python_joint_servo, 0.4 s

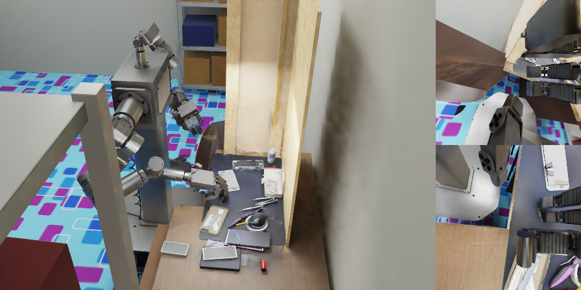R joints -130 88 -148 128 92 43 58, 300 -183 30, -7 23 -97, -91 38 16, 85, tips -60 -48 147, -83 -140 146, -66 -172 144, -6 -90 64. L joints -35 -51 -94 130 -133 -47 -40, 181 204 111, 22 -2 -98, 71 -68 17, 21, tips -57 92 118, -57 116 114, -34 142 123, -11 105 31. Camera 494 -1623 1291, -8 82 -56, 99 10 0
right.servo_j([-2.268, 1.535, -2.577, 2.227, 1.605, 0.751, 1.006])
right.gripper.move(0.085)
right.move_thumb(-0.060, -0.048, 0.147)
right.move_index(-0.083, -0.140, 0.146)
right.move_middle(-0.066, -0.172, 0.144)
right.move_ring(-0.006, -0.090, 0.064)
left.servo_j([-0.617, -0.888, -1.645, 2.276, -2.324, -0.818, -0.690])
left.gripper.move(0.021)
left.move_thumb(-0.057, 0.092, 0.118)
left.move_index(-0.057, 0.116, 0.114)
left.move_middle(-0.034, 0.142, 0.123)
left.move_ring(-0.011, 0.105, 0.031)

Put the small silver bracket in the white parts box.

right.servo_j([-2.326, 1.629, -2.577, 2.203, 1.511, 0.738, 1.019])
right.gripper.move(0.084)
right.move_thumb(-0.060, -0.047, 0.147)
right.move_index(-0.084, -0.141, 0.146)
right.move_middle(-0.067, -0.173, 0.144)
left.gripper.move(0.022)
left.move_thumb(-0.057, 0.093, 0.118)
left.move_middle(-0.034, 0.141, 0.123)
